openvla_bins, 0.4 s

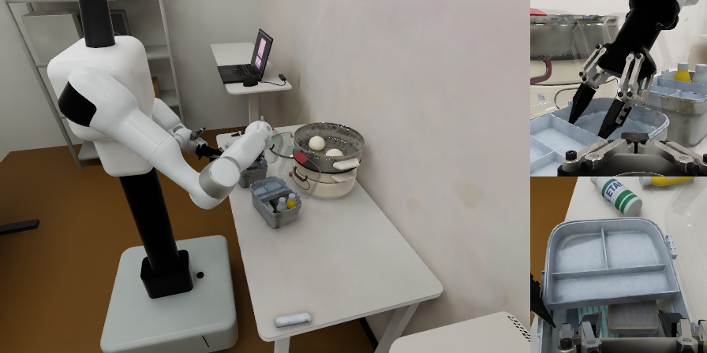R -64 -63 1331, -15 29 95, 94 -26 23, 61. L -131 -56 1294, 89 39 -22, -42 55 -73, 0. Camera 822, 0 -80 -59

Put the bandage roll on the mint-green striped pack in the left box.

132 106 85 129 135 131 174 128 128 128 128 128 128 0
